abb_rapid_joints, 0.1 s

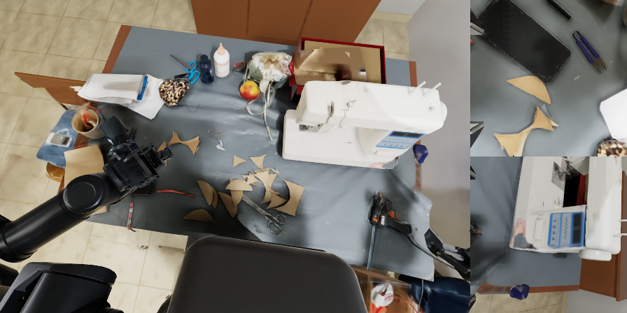R joints 49 -16 -66 -142 -29 50 51, 238 -475 211, 80 21 -57, 24 -97 -2, 107. L joints 20 61 -5 -141 128 0 90, 295 292 117, 22 13 -97, 70 -71 7, 87. Camera 163 29 796, 27 4 -96, 15 -99 0
T_ROB_R: MoveAbsJ [49.0,-16.5,-66.2,-142.3,-29.5,49.8,51.4], vmax, fine, tool0;
T_ROB_R: g_MoveTo 106.6;
T_ROB_L: MoveAbsJ [19.7,61.4,-5.1,-140.9,127.6,0.3,89.9], vmax, fine, tool0;
T_ROB_L: g_MoveTo 87.2;

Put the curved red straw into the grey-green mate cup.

T_ROB_L: MoveAbsJ [16.1,64.9,-15.0,-143.1,127.0,-15.7,89.8], vmax, fine, tool0;
T_ROB_L: g_MoveTo 82.6;
